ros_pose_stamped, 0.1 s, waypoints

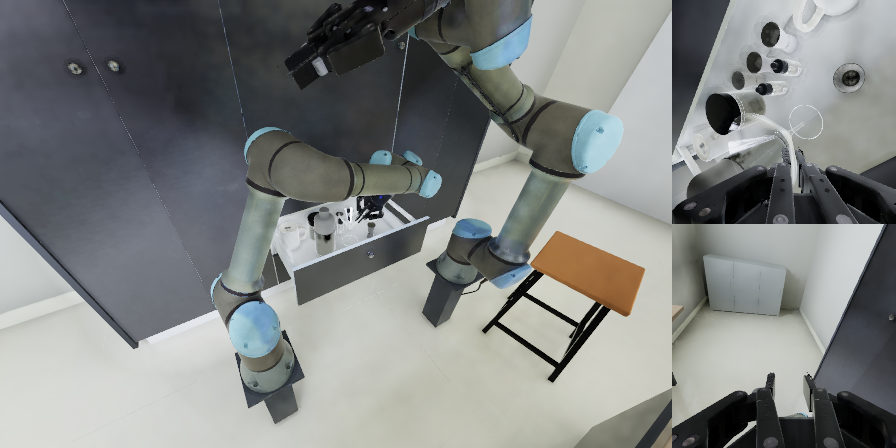R -39 233 760, 21 84 -50, 98 -14 16, 34. L 302 -111 157, 26 46 -85, -65 -57 -51, 8. Camera -400 377 821, 68 -37 -63, -48 -88 0
right_pose: {position: {x: -0.0387, y: 0.2333, z: 0.7600}, orientation: {x: -0.629, y: -0.597, z: -0.419, w: 0.268}}
right_gripper: {position: 0.0344}
left_pose: {position: {x: 0.3020, y: -0.1112, z: 0.1574}, orientation: {x: -0.884, y: 0.377, z: -0.032, w: 0.274}}
left_gripper: {position: 0.0084}

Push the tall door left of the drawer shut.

right_pose: {position: {x: -0.0387, y: 0.2333, z: 0.7599}, orientation: {x: -0.630, y: -0.596, z: -0.418, w: 0.269}}
right_gripper: {position: 0.0355}
left_pose: {position: {x: 0.3031, y: -0.1123, z: 0.1437}, orientation: {x: -0.884, y: 0.377, z: -0.031, w: 0.274}}
left_gripper: {position: 0.0000}
